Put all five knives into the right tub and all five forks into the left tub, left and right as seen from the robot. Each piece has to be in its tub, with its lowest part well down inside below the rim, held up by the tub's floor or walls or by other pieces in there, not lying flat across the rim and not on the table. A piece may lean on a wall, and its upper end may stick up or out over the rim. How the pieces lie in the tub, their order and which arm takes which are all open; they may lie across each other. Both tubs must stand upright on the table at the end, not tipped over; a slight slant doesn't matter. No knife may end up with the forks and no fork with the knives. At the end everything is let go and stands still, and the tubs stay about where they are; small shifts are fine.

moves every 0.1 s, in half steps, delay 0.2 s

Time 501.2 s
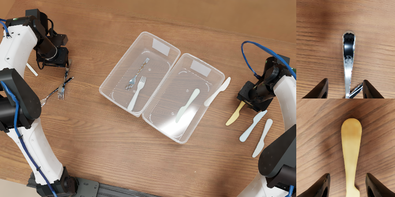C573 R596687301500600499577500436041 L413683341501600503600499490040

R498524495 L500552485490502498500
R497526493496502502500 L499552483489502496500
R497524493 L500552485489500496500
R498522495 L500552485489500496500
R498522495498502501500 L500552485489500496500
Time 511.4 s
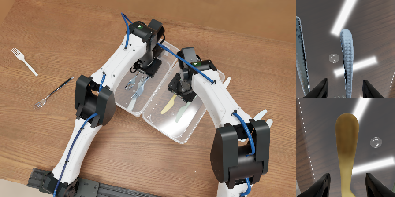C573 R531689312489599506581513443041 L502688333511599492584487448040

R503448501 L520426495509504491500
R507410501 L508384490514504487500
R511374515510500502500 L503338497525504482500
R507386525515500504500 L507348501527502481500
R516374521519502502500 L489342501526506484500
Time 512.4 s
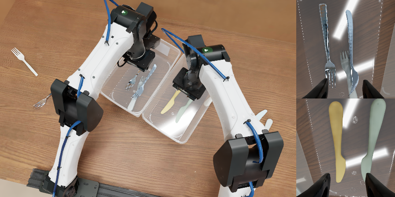C573 R535670307490600498580506441041 L494665330514599498582488445040

R548420498515500500500 L449438488513510499500
R557426489514500498500 L437452483508510503500
R570422481514502498500 L420452484508510503500
R559430484514502498500 L441446492513508500500
R560446477511500495500 L441448492513508500500
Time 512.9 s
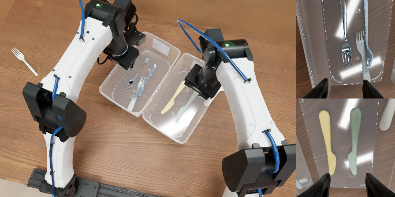C573 R543661305490600499579507439041 L481659329513599498581488442040

R563462469506500495500 L435454488512510501500
R577466461504500494500 L423458485511512504500
R564462471506500495500 L441458492512508501500
R564464471508500494500 L442458493512510501500
R566470466506500493500 L438460489510512502500
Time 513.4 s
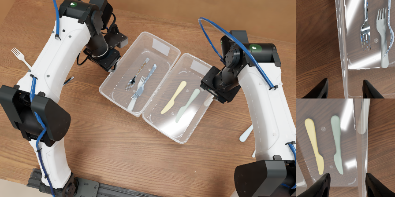C573 R554658301490600500577507437041 L465658327510599496579490440040

R577474462506500493500 L421464486508512503500
R563472474507500492500 L440462490510510502500
R562476476509498491500 L441464487510510502500
R565480473509498491500 L438466484510512502500
R576484465507500492500 L424468484510512502500
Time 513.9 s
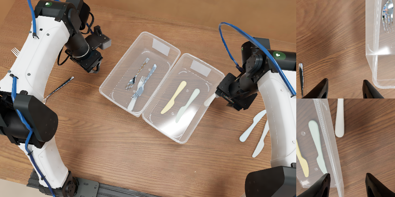C573 R564659295491600498576505435041 L451658326507600494578491438040

R563478474507500492500 L443466491512510503500
R561482474508500490500 L443470491512510503500
R563488474508498490500 L438474489512512503500
R574492464507500490500 L424478487512512503500
R560486473507500490500 L443474491512508503500
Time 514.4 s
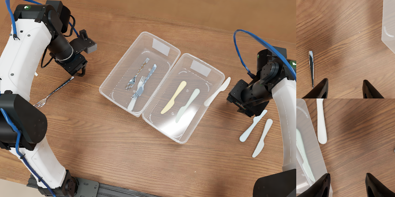C573 R574662290492600498575505434041 L438660323506600492575490435040

R556488474507500490500 L448478491512510503500
R558494473507498490500 L443486491514512502500
R571500468507500490500 L429492489512512503500
R556492474505500491500 L445482490512510503500
R552496474504498489500 L453492493513512505500
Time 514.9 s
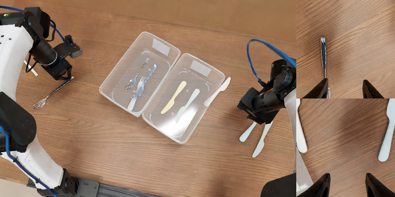C573 R585667285493600498573503432041 L424664321505600493574491433040

R553506476506498489500 L454504495513512505500
R561514470504500489500 L448512491511510504500
R551502472502500490500 L456500491509508505500
R541502479503500492500 L473502495509508505500
R531506486503498492500 L488508499511508504500
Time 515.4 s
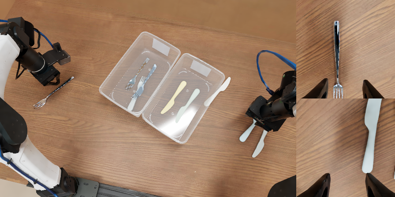C573 R594673281495600498572502430041 L412671319504600495571493430040

R528510485503498492500 L492512497508506503500
R526508486502500495500 L492504497507504501500
R526504486 L492498502508504503500
R525502488 L495498502508502503500
R522504490 L496498502505502502500
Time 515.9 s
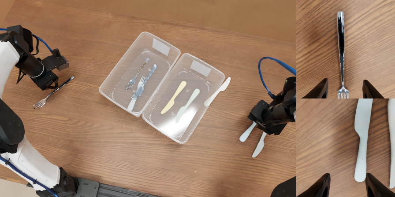C573 R597677279496600499572502430041 L409677319503600497569495428040

R519506489 L496498500
R521508488 L494500501
R521510488 L496504500
R519506489
R515502489 L500496500
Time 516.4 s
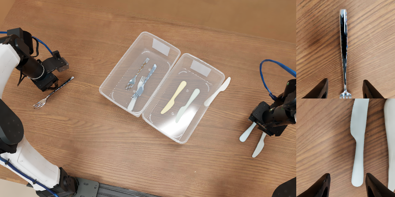C573 R599679279497600500572502430041 L408679319503600498569496428040

R516498491 L500494500
R516498491 L500494500
R516498491 L499494503
R516498491 L500494500
R516498491 L499494503
R516496491 L501494502
R513496494 L499492503
R507496497 L501492502
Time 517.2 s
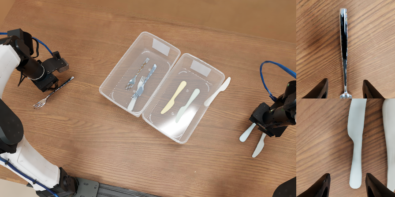C573 R600680278497600500572502430041 L408680319503600498569497427040

R505496498 L501492502
R505496498 L499492503
R505496498 L501492502
R505496498 L501492502
R504496498 L499492503
R504496498 L499492503
R502496499 L499492503
